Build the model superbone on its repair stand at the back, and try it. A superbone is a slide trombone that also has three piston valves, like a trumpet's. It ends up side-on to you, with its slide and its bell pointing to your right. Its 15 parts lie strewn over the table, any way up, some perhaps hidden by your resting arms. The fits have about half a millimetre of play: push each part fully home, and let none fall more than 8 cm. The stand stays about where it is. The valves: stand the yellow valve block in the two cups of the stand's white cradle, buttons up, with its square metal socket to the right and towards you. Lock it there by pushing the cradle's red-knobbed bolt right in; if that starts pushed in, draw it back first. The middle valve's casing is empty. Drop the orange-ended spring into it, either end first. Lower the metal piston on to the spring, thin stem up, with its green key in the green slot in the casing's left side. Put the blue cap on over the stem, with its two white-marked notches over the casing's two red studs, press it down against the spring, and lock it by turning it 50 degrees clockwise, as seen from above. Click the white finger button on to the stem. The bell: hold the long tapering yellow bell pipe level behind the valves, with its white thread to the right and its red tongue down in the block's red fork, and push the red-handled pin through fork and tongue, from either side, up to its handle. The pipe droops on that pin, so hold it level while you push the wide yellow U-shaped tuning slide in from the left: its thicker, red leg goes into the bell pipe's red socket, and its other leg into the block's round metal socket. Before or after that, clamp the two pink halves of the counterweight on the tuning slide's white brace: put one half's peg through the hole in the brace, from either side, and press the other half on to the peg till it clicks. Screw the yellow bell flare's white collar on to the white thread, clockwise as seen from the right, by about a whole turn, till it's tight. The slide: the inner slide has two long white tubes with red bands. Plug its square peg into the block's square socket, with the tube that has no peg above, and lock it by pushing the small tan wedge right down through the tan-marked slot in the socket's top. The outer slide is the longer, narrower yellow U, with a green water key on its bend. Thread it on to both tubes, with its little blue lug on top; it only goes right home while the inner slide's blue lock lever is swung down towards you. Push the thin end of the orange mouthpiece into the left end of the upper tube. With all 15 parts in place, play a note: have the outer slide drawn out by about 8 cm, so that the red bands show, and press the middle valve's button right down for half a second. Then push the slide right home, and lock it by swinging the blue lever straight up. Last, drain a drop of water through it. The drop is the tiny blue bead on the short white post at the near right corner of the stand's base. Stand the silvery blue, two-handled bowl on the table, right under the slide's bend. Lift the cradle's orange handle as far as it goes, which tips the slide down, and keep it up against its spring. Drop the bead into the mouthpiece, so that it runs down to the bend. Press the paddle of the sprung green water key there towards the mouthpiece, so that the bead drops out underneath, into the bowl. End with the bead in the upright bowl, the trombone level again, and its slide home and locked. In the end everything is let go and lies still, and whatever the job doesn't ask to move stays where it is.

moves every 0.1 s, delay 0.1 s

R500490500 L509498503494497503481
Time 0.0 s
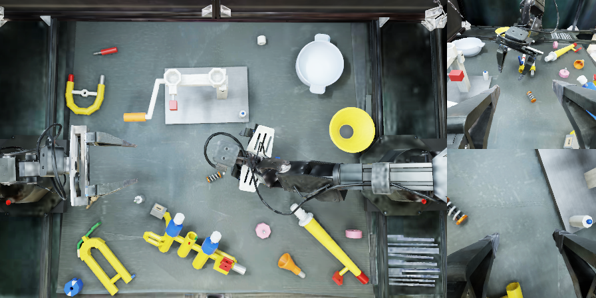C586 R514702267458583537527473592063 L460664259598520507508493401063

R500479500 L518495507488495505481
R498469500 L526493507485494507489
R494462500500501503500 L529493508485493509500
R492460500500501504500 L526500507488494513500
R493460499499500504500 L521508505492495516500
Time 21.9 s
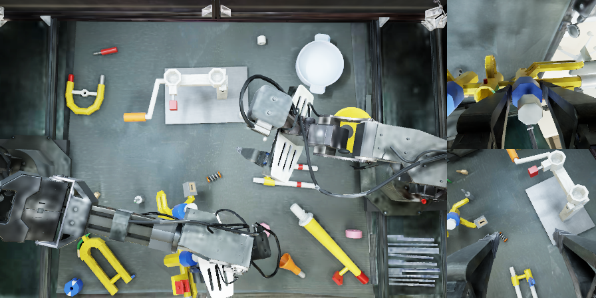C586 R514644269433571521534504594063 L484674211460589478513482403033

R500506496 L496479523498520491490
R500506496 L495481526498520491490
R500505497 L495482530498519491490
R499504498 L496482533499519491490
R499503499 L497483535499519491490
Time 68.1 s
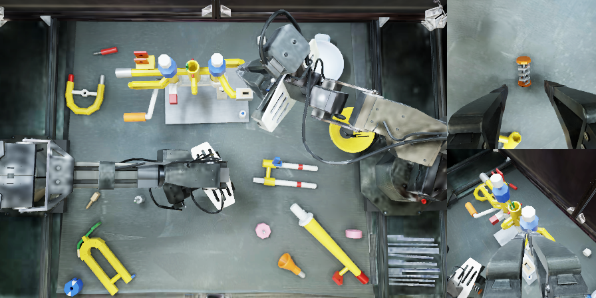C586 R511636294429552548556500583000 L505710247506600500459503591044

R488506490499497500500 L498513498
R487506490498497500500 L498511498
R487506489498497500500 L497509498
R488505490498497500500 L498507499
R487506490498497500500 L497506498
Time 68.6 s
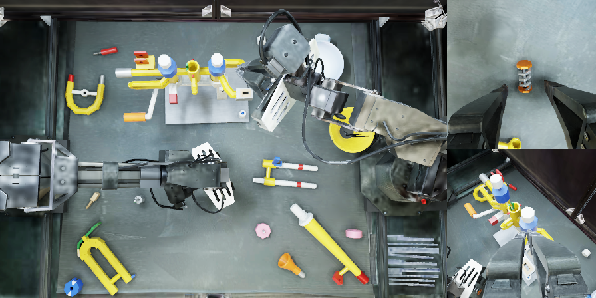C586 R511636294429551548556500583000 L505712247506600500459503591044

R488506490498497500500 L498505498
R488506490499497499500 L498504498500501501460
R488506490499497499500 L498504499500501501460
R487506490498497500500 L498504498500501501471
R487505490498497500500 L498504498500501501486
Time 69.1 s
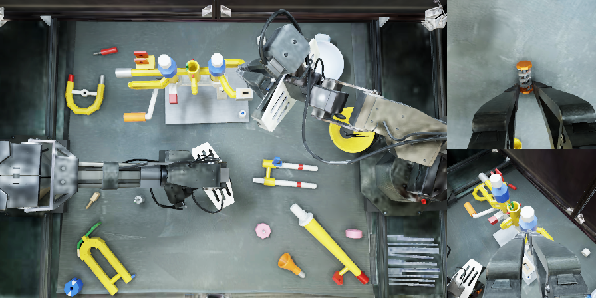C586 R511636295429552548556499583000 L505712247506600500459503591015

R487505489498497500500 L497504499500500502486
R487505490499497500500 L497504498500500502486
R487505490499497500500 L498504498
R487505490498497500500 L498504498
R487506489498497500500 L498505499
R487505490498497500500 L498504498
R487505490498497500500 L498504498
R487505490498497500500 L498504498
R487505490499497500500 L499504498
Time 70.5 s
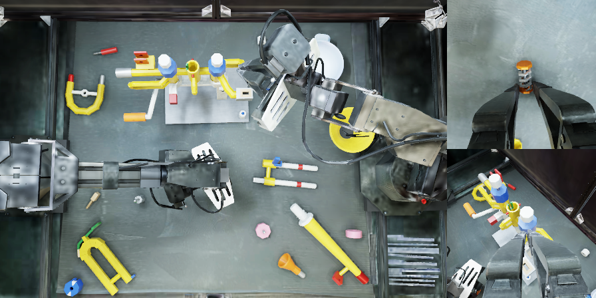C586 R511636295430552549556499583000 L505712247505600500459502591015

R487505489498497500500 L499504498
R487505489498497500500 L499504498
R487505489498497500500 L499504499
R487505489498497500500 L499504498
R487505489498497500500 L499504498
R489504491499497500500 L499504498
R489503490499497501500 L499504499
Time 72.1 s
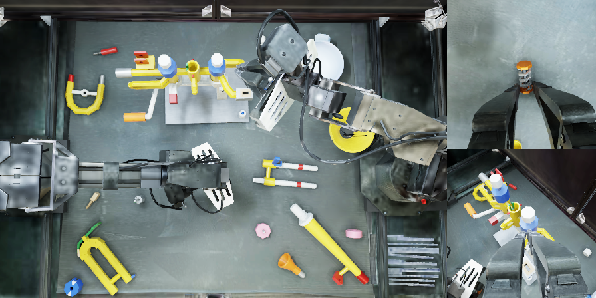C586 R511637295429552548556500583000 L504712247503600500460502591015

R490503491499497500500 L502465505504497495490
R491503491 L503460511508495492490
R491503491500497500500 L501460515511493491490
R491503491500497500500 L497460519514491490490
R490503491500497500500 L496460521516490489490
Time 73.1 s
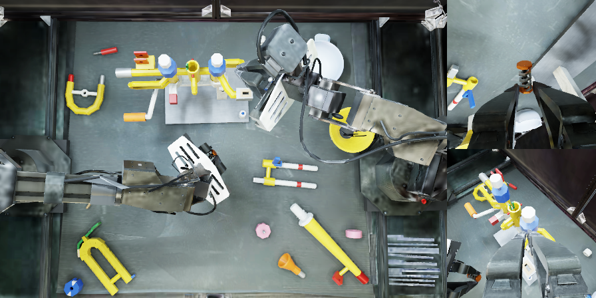C586 R511637295429552548556500583000 L502682262521590539436482575015

R491503491 L495464524517491489490
R491503490499497500500 L496465524517491489490
R491503491 L495465524517490489490
R491503491 L496466523517490489490
R491503491 L495466524518490489490
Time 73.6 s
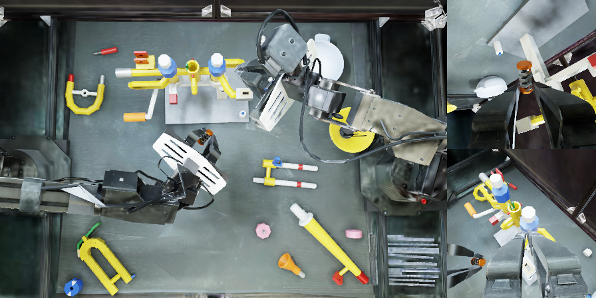C586 R511637295429552548556500583000 L501669271525575561423477560015

R491503491 L495466524518490489490
R491503491 L495467524518491489490
R491503491 L496468524517491489490
R491503491 L495468523517490489490
R491503491 L495470523518490490490
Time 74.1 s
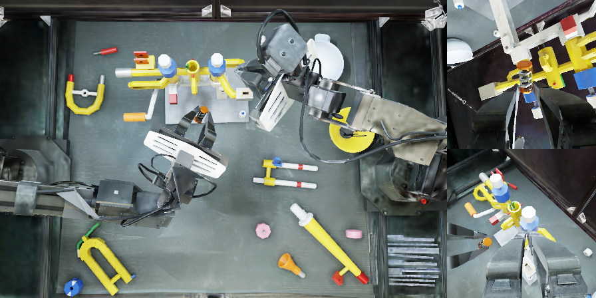C586 R511637294429552548556500583000 L498655282523551583410479538015

R491503491 L495471523518490490490
R491503491 L496474524518490490490
R491503491 L496474524518490490490
R492502493 L496475526518489490490
R495501496 L495475526518489490490
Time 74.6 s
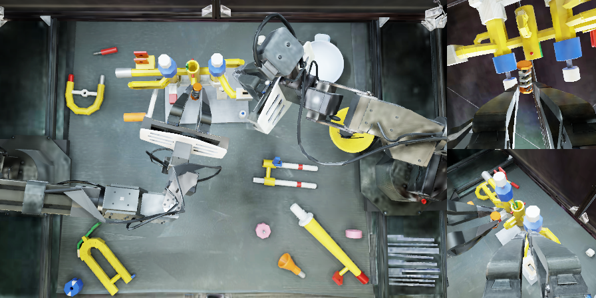C586 R509637293429552547555501583000 L495645290516528595404484521015

R496500497 L496476525517489489490
R496500497 L497476524517490489490
R497501497 L498480521515491491490
R497501497 L498482518513492492490
R497500497 L498489514510494494490
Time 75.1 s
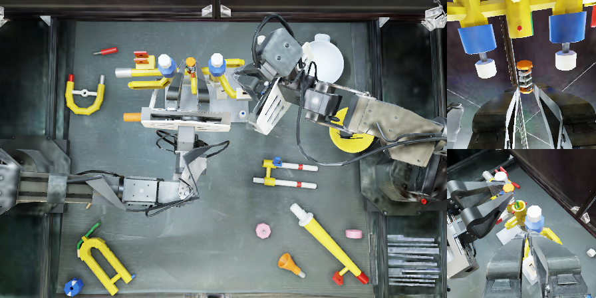C586 R509638293429552547555501583000 L493636300503503600400495503015

R496501497 L499494510507496495490
R496500497 L501500507505498497490
R497501497 L501503505503499498490
R496499497 L501502504502499498490
R497500497 L501503503
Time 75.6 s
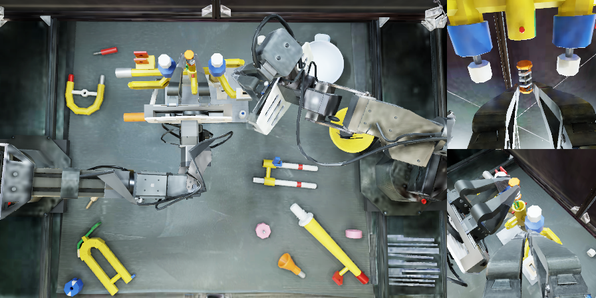C586 R509638293429552547555501583000 L492637302499498600400499499015

R497500497 L500504504
R497500497 L500504504
R497500497 L500505504
R497500497 L499503504
R497500497 L499501504
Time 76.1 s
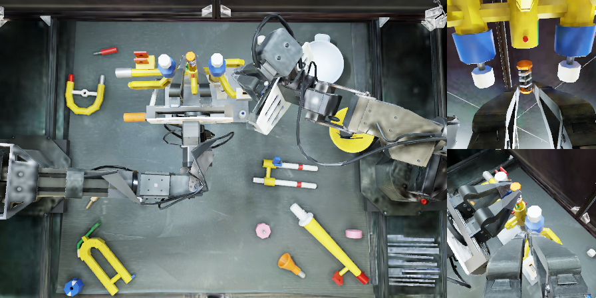C586 R509638293429552547555501583000 L493639302499497600400500499015

R497500497 L499500504
R497500498 L499500504
R497500498 L499500504
R497501498 L499500504
R498500498 L499501504
R498500498 L500499502
R498500498 L500499502
R498500498
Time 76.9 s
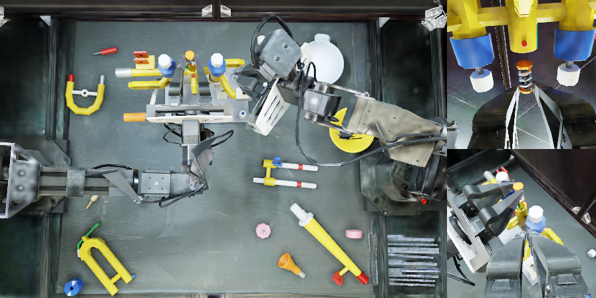C586 R509638293428552546555501584000 L492639303498497600400500498015

R498500498
hold
hold
hold
hold
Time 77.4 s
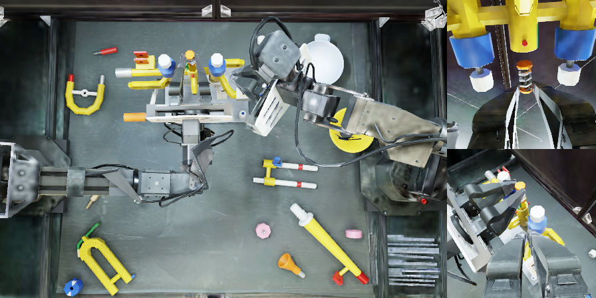C586 R508638292428552546554501584000 L493639303499497600400500499015

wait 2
L502500498
L504500497
L504502497
L503504497
L502502497
L501502497500500499490
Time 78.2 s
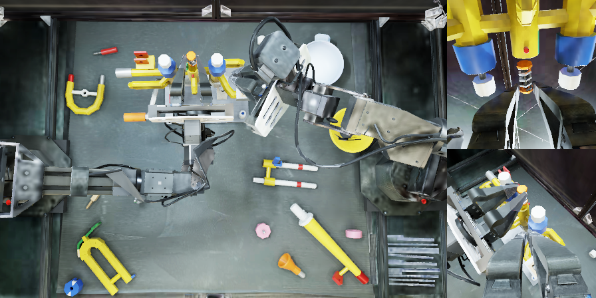C586 R508638292428552546554501584000 L493641303498496600400499498015

L500504497
L500505498
L499505498
L500504498
L500502498
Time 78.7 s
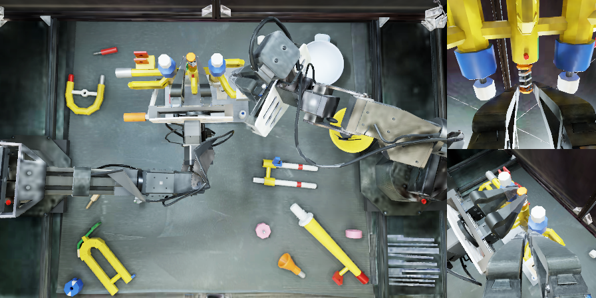C586 R508638292428552546554501584000 L493642303498496600400500498015

L500502498
L500502498
L501501498
L501501498
L501500498
L501500498
L501500497501501501490
L501500497
L501501497
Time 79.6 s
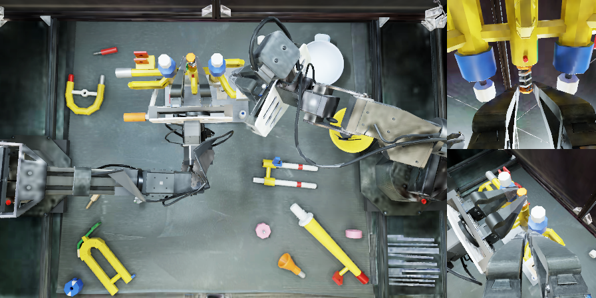C586 R508638292428552546554501584000 L493642303498495600400499498015

L501500497
L501500497
L501500497
L501500497
L501500497
L501500497
L501499497
L501500497
L501500497
L500500498
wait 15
L500500500
L500502500
L500503500
L500504501
L501506501
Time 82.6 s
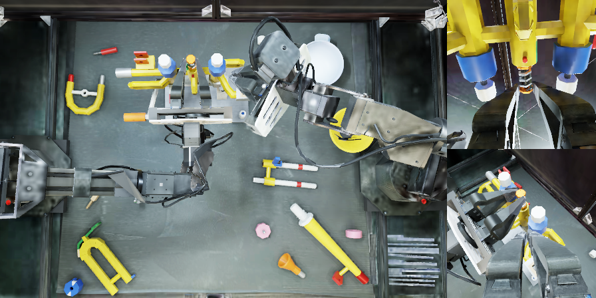C586 R508638292428552546554501584000 L493643302499495600400499499015

L501507501
L501510501500501501490
L501511501
L501511500501501500490
L501511500
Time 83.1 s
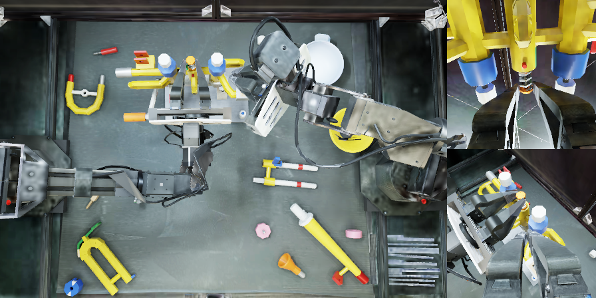C586 R508638292428552546554501584000 L492645302499495600400499499015

L502508500
L502506500
L501504500
L501503500
L502503500
L501503501
L501503501
L501503500
L502503500
L501503501
L501503501
L501503501
L501503501
L501503500
L501503501
L501503501501500501514
L502503500501500501514
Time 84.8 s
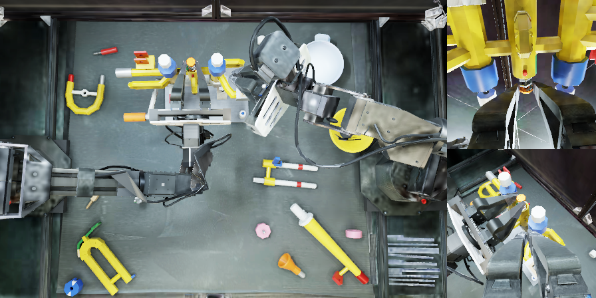C586 R508638292428552546554501584000 L492646302500494600400499500017

L501504501501500501512
L501504501
L501503501
L501503501
L501504501
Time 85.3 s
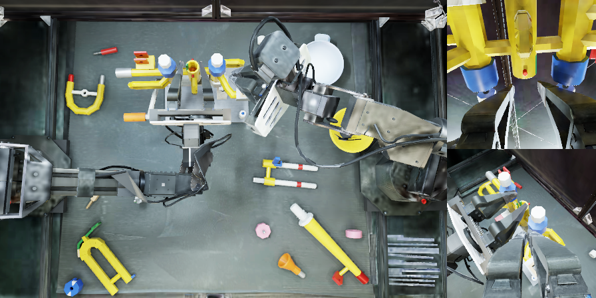C586 R508638292428552546554501584000 L492646302500494600400499500028

L501504490
L501504479
L501505473498500501505
L500507473496501501505
L497509477492501502500
L493510481488501502500
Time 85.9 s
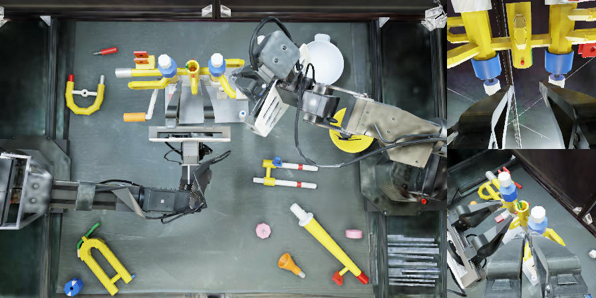C586 R508638292428552546554501584000 L492649292501498600400497501032

L489510481483502503500
L486512481480503504500
L485513479478504504500
L485514479477504504500
L485515478477503504500
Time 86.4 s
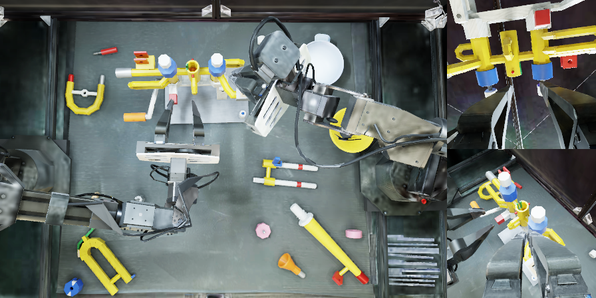C586 R508638292428552546554501584000 L488653284504523597400493505032

L485517478477503504500
L485517478477503504500
L486517477477504505500
L486516477477504505500
L486516477477504505500
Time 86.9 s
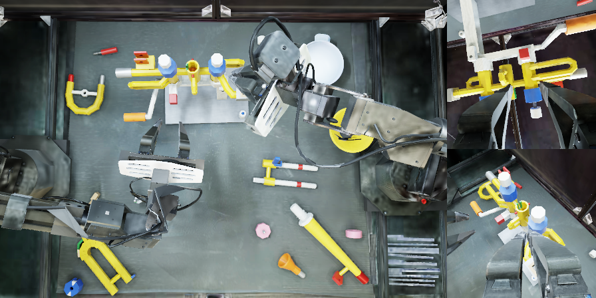C586 R508638292428552546554501584000 L481660274506558582401490514032

L485517476477503504500
L485517476477503504500
L486517477477503504500
L486517477477503505500
L485517479477503505500
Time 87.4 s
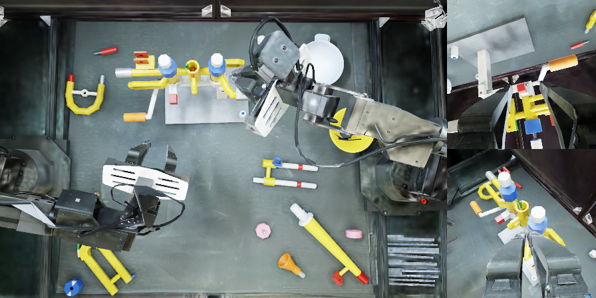C586 R508638292428552546554501584000 L474667264506582557403491523032

L485517479477502505500
L485517478477502505500
L486517477477502505500
L486517477477502505500
L486517477477502505500
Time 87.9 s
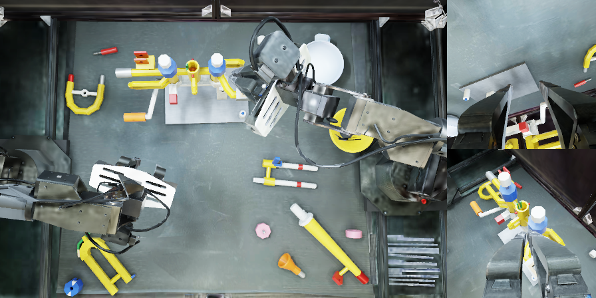C586 R508638292428552546554501584000 L468673254502596527405493532032

L486516477476502504500
L486515476476502504500
L486515477477501505500
L487515477477501505500
L489514480480500504500
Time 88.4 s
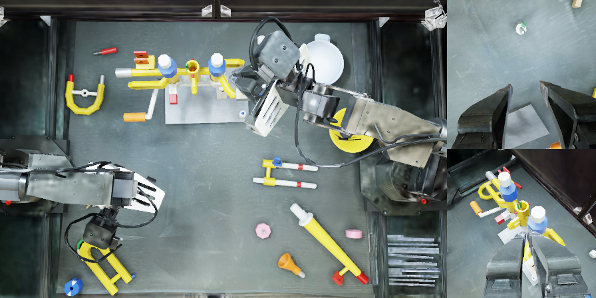C586 R508638292428552546554501584000 L462679245497600498408498538032

L491513482483500503500
L494515486488499502500
L497516490492499502500
L499514494496499501500
L499514496497498502500
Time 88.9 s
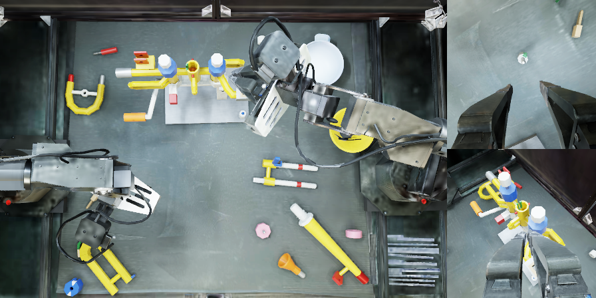C586 R508638292428552546554501584000 L458685238494598480408503540032

L500513496
L500514496
L500510497
L500510496
L500511496
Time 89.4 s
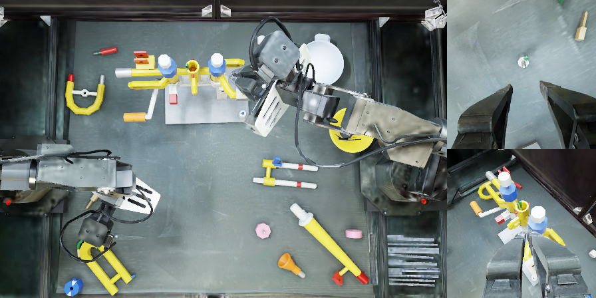C586 R508638292428552546554501584000 L458688238494598479408503539032

L500512496
L500511496
L500509496
L500507496
L500506496
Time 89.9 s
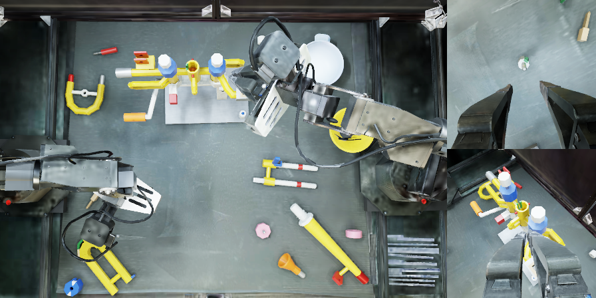C586 R508638292428552546554501584000 L458690238494598479408503539032

L500505497
L500505497
L500505497
L500505497
L500505497
L500505497
L500503498
L500502499
hold
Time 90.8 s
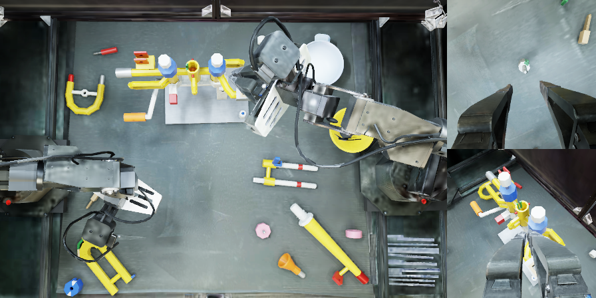C586 R508638292428552546554501584000 L458691237493597478408502538032

hold
L499510497500498500500
L497517495501496499500
L497515496501497499500
L498514496500497500500
L498514497
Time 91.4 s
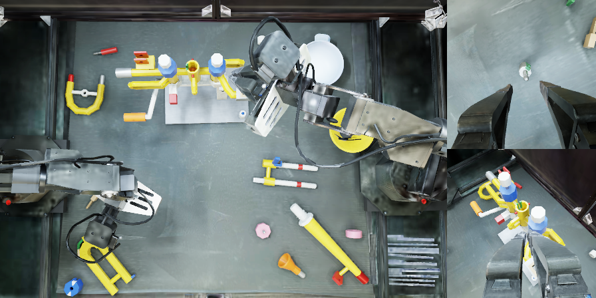C586 R508638292428552546554501584000 L457695236495598478407503536032

L499512496
L499510497
L499510497
L499508498
L499508498
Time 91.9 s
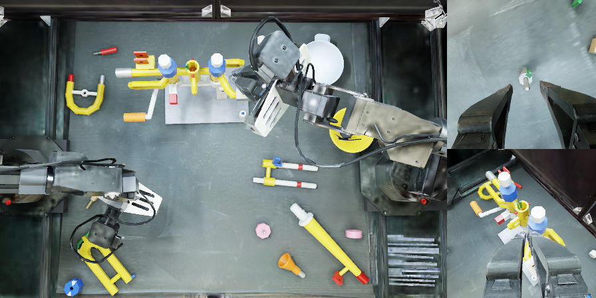C586 R508638292428552546554501584000 L457700235495597478406503535032

L499508497
L499507498
L499506498
L499503499
hold
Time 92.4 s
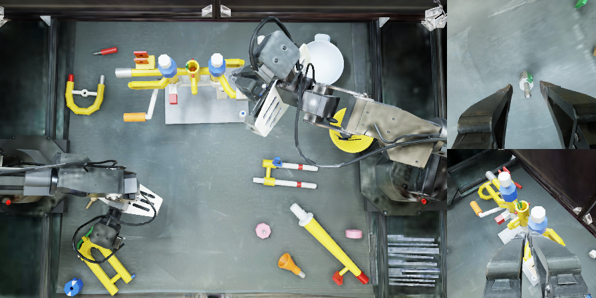C586 R508638292428552546554501584000 L456703234495597478406503535032

hold
hold
L500501500500499500468
L500501500501499500468
L500500500500500500481
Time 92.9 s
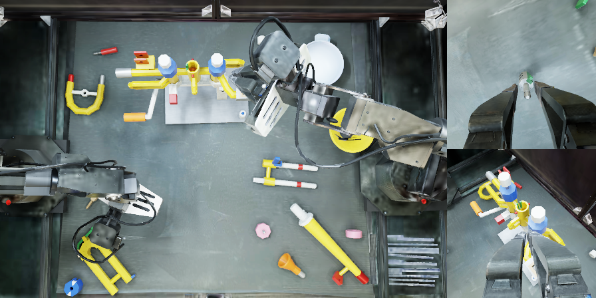C586 R508638292428552546554501584000 L456703234495597478406503534007

L499501499500500500494
L499501500500500500494
L500500500500500500494
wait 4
L499489500
L499479500
L497469501500497500494
L497463502500495498494
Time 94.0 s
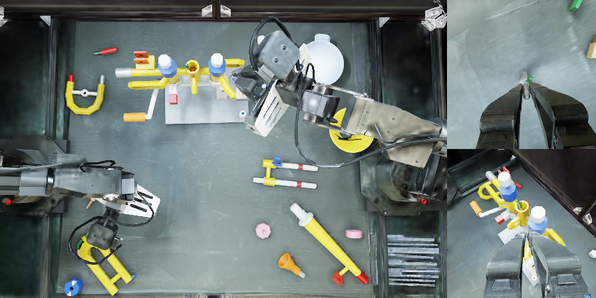C586 R508638292428552546554501584000 L454699234493597478406501534007

L493458505500490498494
L489455509500485498494
L489453513501481498494
L491452516501478498494
L494454517500477497494
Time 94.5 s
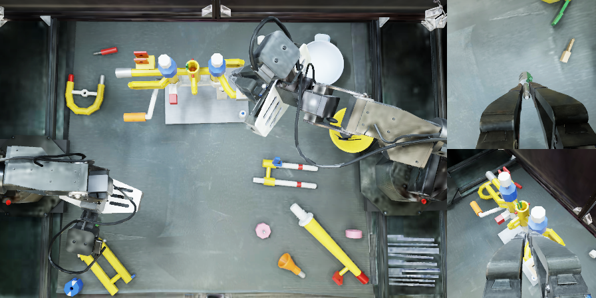C586 R508638292428552546554501584000 L448681238499597478401501512007

L496455518500477497494
L497457519500477498494
L498459518500478498494
L500461519500477498494
L501462519500477498494
